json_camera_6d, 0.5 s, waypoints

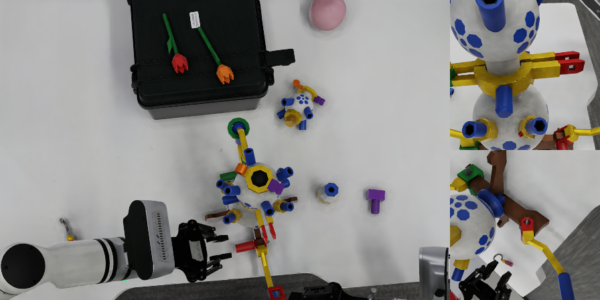R 113 236 852, -91 -2 41, 20 86 47, 24. L -8 152 877, 74 3 67, 18 95 -25, 23. Camera 977, 0 -27 -96
{"right": {"position": [0.113, 0.236, 0.852], "rotation": [0.362, -0.509, 0.781, 0.197, 0.860, 0.470], "gripper": 0.024}, "left": {"position": [-0.008, 0.152, 0.877], "rotation": [0.648, -0.308, -0.697, 0.184, 0.951, -0.250], "gripper": 0.023}}

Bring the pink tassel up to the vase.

{"right": {"position": [0.177, 0.217, 0.819], "rotation": [0.479, -0.749, 0.458, 0.650, 0.653, 0.389], "gripper": 0.025}, "left": {"position": [-0.008, 0.152, 0.877], "rotation": [0.648, -0.307, -0.697, 0.183, 0.951, -0.249], "gripper": 0.024}}
